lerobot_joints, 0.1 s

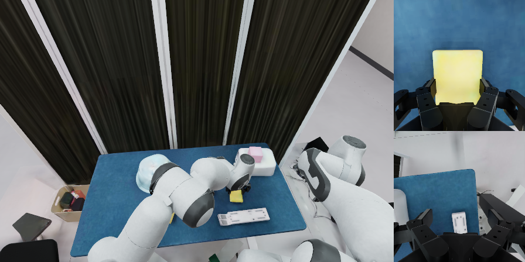R joints -13 -27 -24 -144 -12 118 16, 312 -506 291, 0 0 -100, -100 1 0, 85. L joints -47 40 -1 -103 1 142 -91, 439 -231 21, -1 1 -100, -3 -100 -1, 62. Camera -111 20 1106, 69 -2 -72, -1 -100 2
{"right_j1.pos": -13.0, "right_j2.pos": -26.9, "right_j3.pos": -24.3, "right_j4.pos": -144.0, "right_j5.pos": -12.0, "right_j6.pos": 118.4, "right_j7.pos": 16.3, "right_grip.pos": 100, "left_j1.pos": -46.8, "left_j2.pos": 40.0, "left_j3.pos": -0.6, "left_j4.pos": -102.7, "left_j5.pos": 0.6, "left_j6.pos": 142.1, "left_j7.pos": -91.2, "left_grip.pos": 73}

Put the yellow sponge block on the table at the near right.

{"right_j1.pos": -13.0, "right_j2.pos": -26.9, "right_j3.pos": -24.3, "right_j4.pos": -144.0, "right_j5.pos": -12.0, "right_j6.pos": 118.4, "right_j7.pos": 16.3, "right_grip.pos": 100, "left_j1.pos": -46.8, "left_j2.pos": 41.4, "left_j3.pos": -0.6, "left_j4.pos": -101.4, "left_j5.pos": 0.7, "left_j6.pos": 142.7, "left_j7.pos": -91.2, "left_grip.pos": 99}
